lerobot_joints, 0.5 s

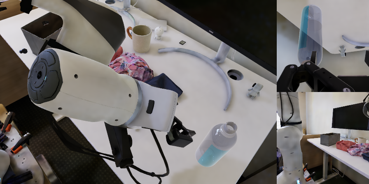R joints -25 -2 -16 -129 56 167 -66, 488 -443 180, 66 -30 -69, 42 91 0, 84. Camera 232 -529 582, 46 44 -78, 72 -70 3
{"j1.pos": -24.9, "j2.pos": -2.3, "j3.pos": -15.8, "j4.pos": -129.1, "j5.pos": 56.4, "j6.pos": 166.7, "j7.pos": -65.8, "grip.pos": 95}

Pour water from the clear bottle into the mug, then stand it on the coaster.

{"j1.pos": -26.7, "j2.pos": 1.3, "j3.pos": -18.0, "j4.pos": -124.6, "j5.pos": 66.1, "j6.pos": 165.0, "j7.pos": -75.7, "grip.pos": 95}
